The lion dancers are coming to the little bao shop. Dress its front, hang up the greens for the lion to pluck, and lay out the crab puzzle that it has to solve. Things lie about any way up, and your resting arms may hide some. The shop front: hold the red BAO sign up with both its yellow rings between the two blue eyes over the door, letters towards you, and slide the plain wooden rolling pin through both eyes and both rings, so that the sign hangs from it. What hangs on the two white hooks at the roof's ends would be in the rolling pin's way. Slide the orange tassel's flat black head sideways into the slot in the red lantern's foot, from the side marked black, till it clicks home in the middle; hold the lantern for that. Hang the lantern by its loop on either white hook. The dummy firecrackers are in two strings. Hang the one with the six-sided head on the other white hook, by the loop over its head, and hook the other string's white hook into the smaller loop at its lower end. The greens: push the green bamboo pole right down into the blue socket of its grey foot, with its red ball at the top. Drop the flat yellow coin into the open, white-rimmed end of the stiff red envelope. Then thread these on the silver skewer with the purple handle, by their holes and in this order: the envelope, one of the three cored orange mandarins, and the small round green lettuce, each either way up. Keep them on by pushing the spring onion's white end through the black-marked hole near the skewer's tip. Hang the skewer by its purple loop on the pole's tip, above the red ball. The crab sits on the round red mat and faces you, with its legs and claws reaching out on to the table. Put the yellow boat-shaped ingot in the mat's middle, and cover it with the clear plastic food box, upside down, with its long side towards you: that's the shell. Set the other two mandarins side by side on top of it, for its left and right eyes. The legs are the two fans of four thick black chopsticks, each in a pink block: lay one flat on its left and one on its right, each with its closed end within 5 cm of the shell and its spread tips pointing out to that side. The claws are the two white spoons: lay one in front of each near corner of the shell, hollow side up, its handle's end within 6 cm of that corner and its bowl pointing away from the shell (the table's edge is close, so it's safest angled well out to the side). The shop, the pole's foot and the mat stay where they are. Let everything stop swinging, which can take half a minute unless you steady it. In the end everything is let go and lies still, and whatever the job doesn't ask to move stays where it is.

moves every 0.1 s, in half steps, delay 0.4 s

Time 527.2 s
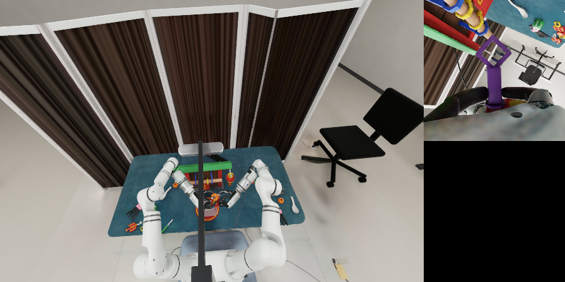C547 R497733355411521540474549417015e560676339 L493721348587528540526541413039e426673331

L502510504
L502508504
L500504502
hold
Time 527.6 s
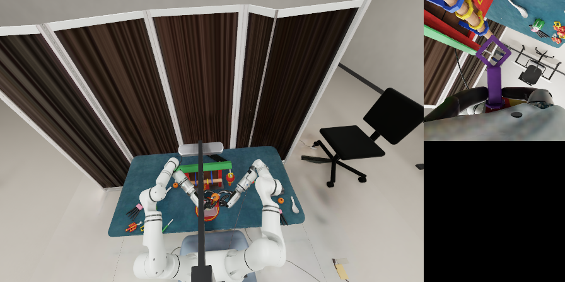C547 R497733355411521540474549417015e560676339 L494723349587528540526541413039e427677332

hold
hold
L500500500500500500532
L500500500500500500532
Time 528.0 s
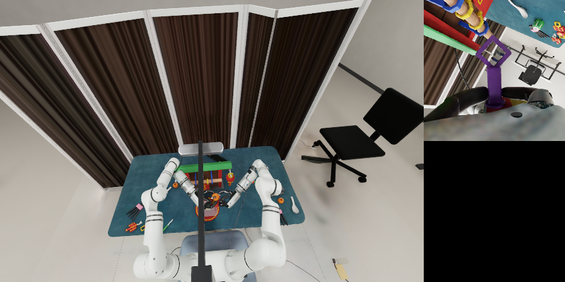C547 R497733355411521540474549417015e560676339 L494724350587528540526541413039e428678332

L500500500500500500524
L500500500500500500507
hold
hold
hold
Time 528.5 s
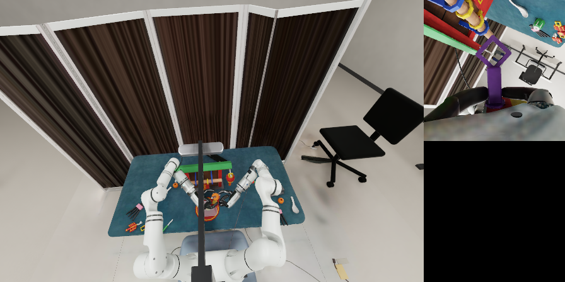C547 R497733355411521540474549417015e560676339 L494724350587528539526541413058e427678332

L469480484500492498500
L438458465498484498500
L421476484496470498500
L428504503494462496500
L431524509492458495500
L433524509494458496500
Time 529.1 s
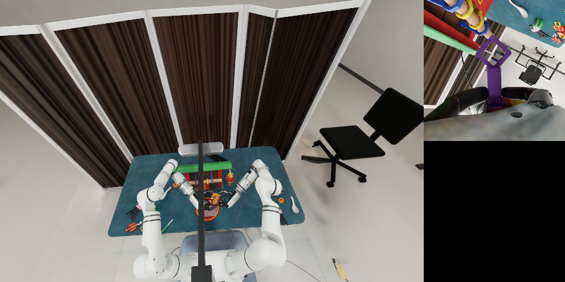C547 R497733355411521540474549417015e560676339 L488720345586528543530539413060e420672329

L433528509492458495500
L435528509492458493500
L437532509492458493500
L437534511492458493500
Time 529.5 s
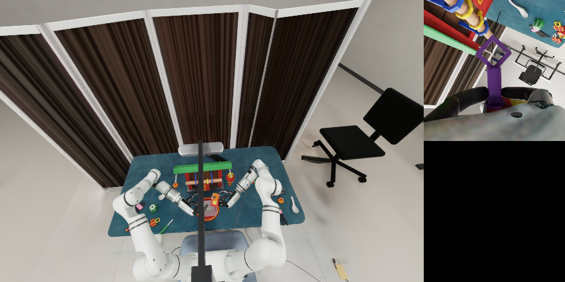C547 R497733355411521540474549417015e560676339 L475723345573527562553534423060e404664319

L439536511492460493500
L439538511492460493500
L441540512491460491500
L441544512491458491500
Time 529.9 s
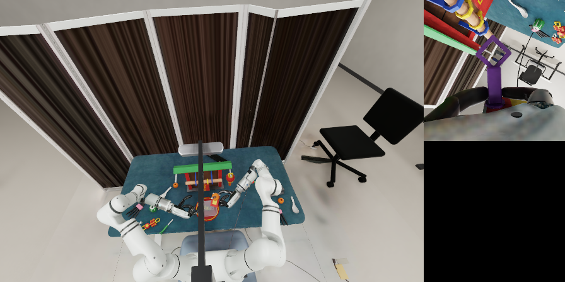C547 R497733355411521540474549417015e560676339 L464728346557528577572528437060e395664312

L445546510491458491500
L445548510491460491500
L445548512491460491500
L445550512491460491500
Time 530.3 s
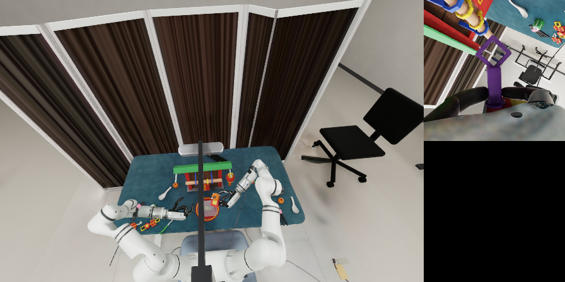C547 R497733355411521540474549417015e560676339 L452736348535529589588520458060e387669306

L447550512491460491500
L449552512491460489500
L449550514493460489500
L449552514493460491500
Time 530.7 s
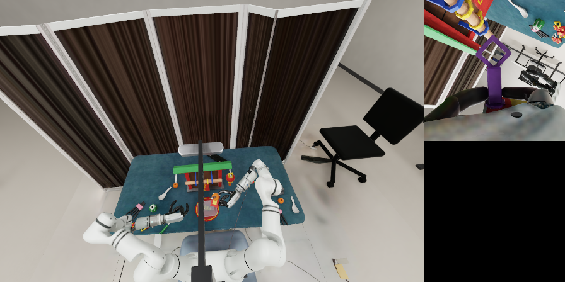C547 R497733355411521540474549417015e560676339 L440747350508534594598512487061e380679299

L449550514491460491500
L449550514491460489500
L449550514493460489500
L449552514491462491500
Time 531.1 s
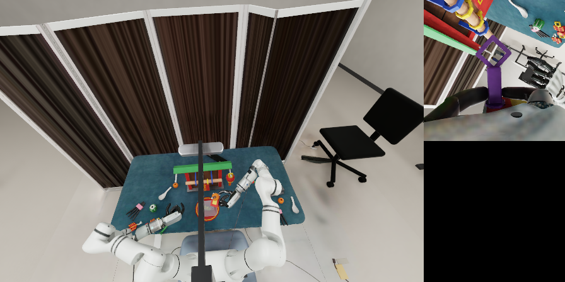C547 R497733355411521540474549417015e560676339 L430757352485539591599505514061e377689293

L451552514491462489500
L449550514493460489500
L451550512491460489500
L449548512491460491500
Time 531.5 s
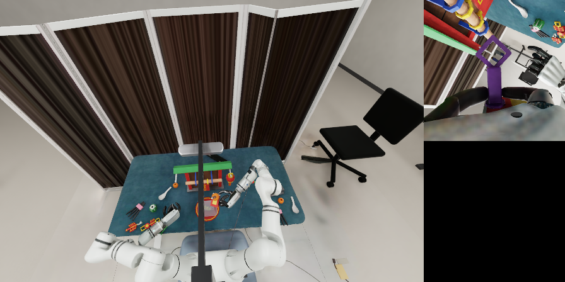C547 R497733355411521540474549417015e560676339 L421766355467546583593500537061e376698288

L451548512491462491500
L451550510491460489500
L451548510491460489500
L451550510489462489500
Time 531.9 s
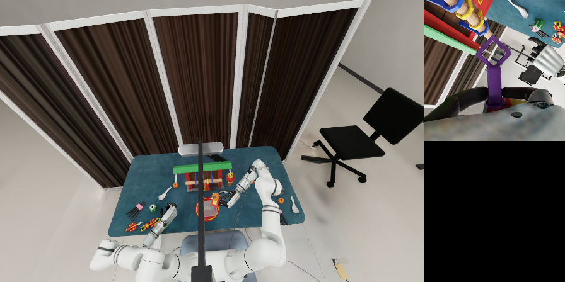C547 R497733355411521540474549417015e560676339 L410777358448554566577497563061e377709282

L469530508494478494500
L473526506494480494500
L471528508494476494500
L469530508494476494500
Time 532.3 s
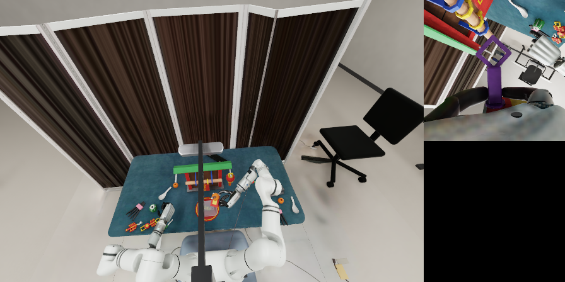C547 R497733355411521540474549417015e560676339 L402785359438561549560497580061e380716280

L484518505496486496500
L486514505496488498500
L486514505496488498500
L488514505496488496500
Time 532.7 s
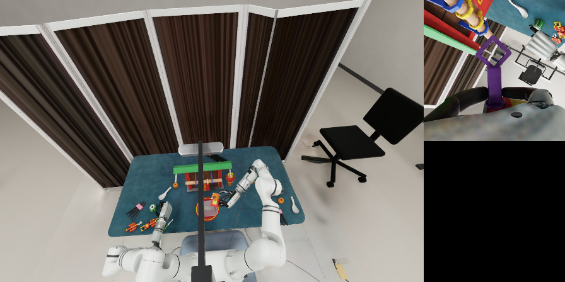C547 R497733355411521540474549417015e560676339 L396791361434566536546498589061e382720280

L490512505498490498500
L492510505498492498500
L492510505498494498500
L490508505498494498500
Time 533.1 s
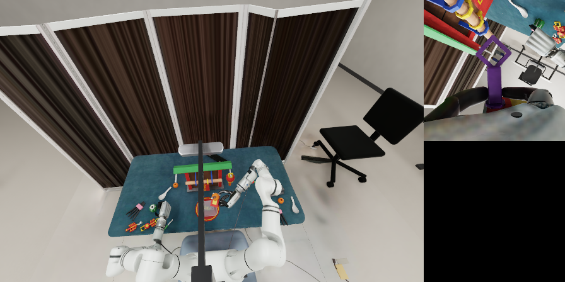C547 R497733355411521540474549417015e560676339 L393795361433568528538499593061e384723280

L492508505498492498500
L494506506498494498500
L498502504
hold
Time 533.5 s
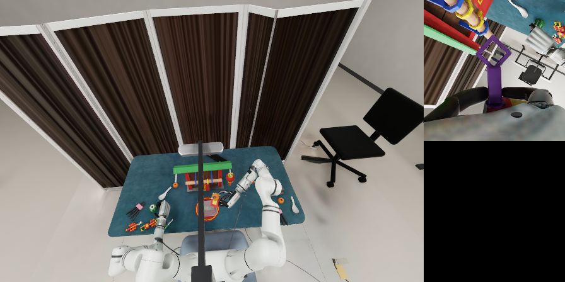C547 R497733355411521540474549417015e560676339 L391797362433570523533500595061e385724280

hold
hold
hold
hold
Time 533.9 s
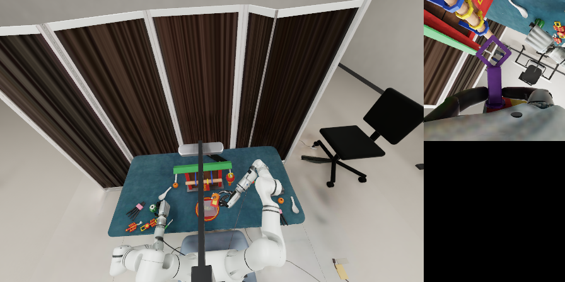C547 R497733355411521540474549417015e560676339 L390798362433571520530500596061e385725281

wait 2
L473508512
L452516521
L448512520
L469518516502502504500
L477522510
L488524505
L490518505
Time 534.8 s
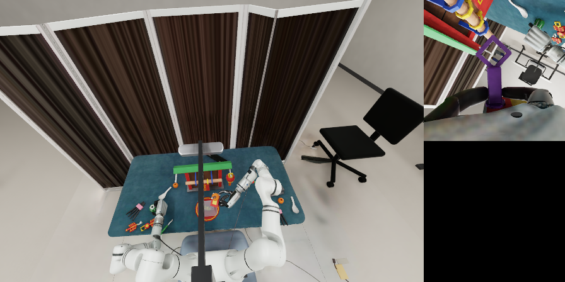C547 R497733355411521540474549417015e560676339 L383800365433572520529500596061e386725283

L496510504
L500510502
L500514500
L498516500
